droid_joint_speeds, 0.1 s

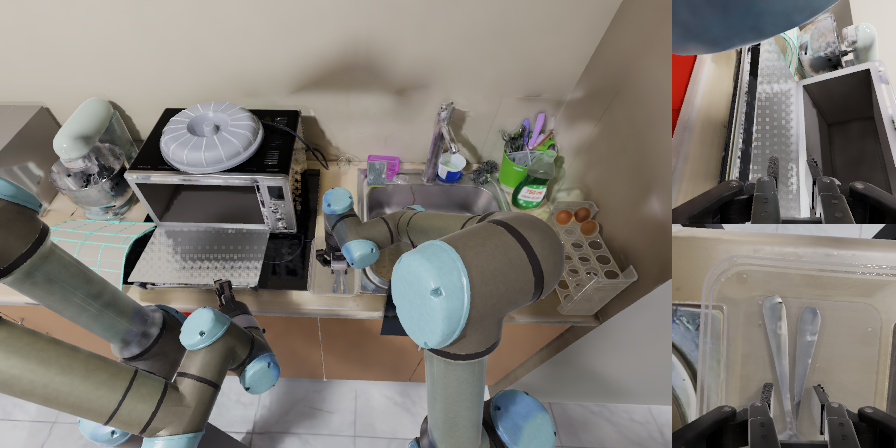R joints 115 -67 111 -134 -91 23, 437 -35 170, -1 0 -100, -5 100 0, 34. L joints -11 -106 143 -67 -50 -55, 288 263 308, 76 53 -37, 43 0 90, 24. Camera -126 -48 1101, 62 2 -78, 3 -100 0

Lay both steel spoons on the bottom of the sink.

[0.00, 0.00, 0.00, 0.00, 0.00, 0.00, 0.61, 0.00, 0.00, 0.00, 0.00, 0.00, 0.00, 0.72]
